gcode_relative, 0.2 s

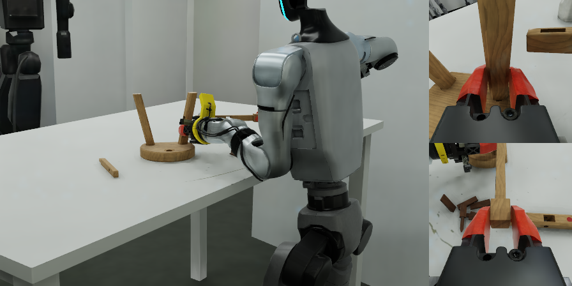R 212 -139 85, 61 67 -43, 71 -70 -8, 18. L 336 6 57, 91 -38 -19, -41 -88 -22, 19. Camera -548 1095 352, 57 -79 -23, -81 -59 1

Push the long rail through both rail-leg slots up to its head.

T1 G91 G1 X4.1 Y1.9 Z-0.2 A-0.5 B0.0 C0.8 S0.0
T2 G91 G1 X0.0 Y0.0 Z0.0 A0.0 B0.0 C0.0 S0.0
